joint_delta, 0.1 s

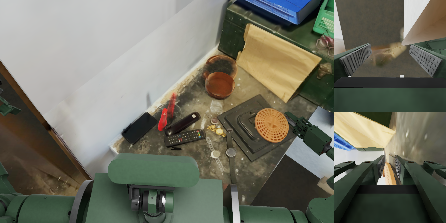R joints -29 33 116 59 85 78 -74, 573 -573 40, 83 51 -23, -19 -12 -97, 24. L joints -22 49 -54 -96 -106 145 -24, 343 504 417, 30 -2 -95, -64 -74 -19, 85. Camera -123 -34 1145, 53 3 -85, 5 -100 0

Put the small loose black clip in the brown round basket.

R486505506460497507531501
